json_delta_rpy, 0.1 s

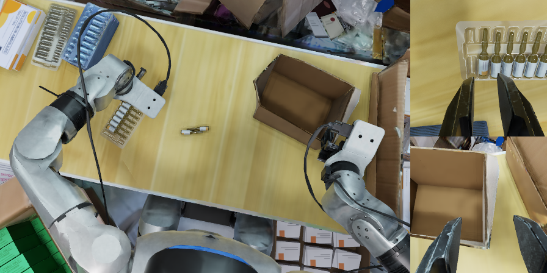R 270 -221 159, 70 -13 -70, -19 -98 0, 46. L 293 218 38, -1 1 -100, -92 39 1, 18. Camera 154 24 866, 9 1 -100, 18 -98 0

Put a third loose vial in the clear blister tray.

{"left": {"position": {"x": -0.1, "y": 0.1, "z": 1.7}, "grip": 0.24}}
